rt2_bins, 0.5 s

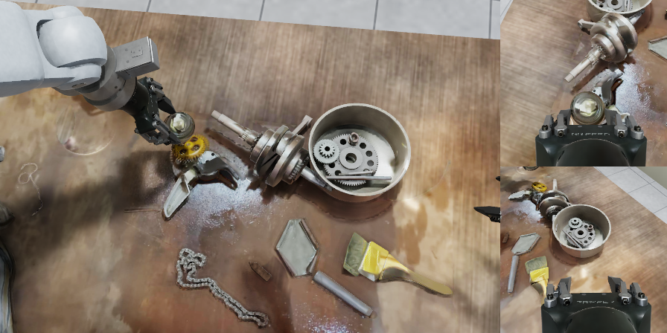R 430 -326 192, 28 50 -82, 87 -49 0, 60. L 487 182 115, 13 -35 -93, -94 -35 0, 54. Camera 99 -18 1032, 35 6 -94, 18 -98 0

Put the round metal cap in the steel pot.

0 128 128 128 128 128 128 104 136 26 152 121 126 129 221
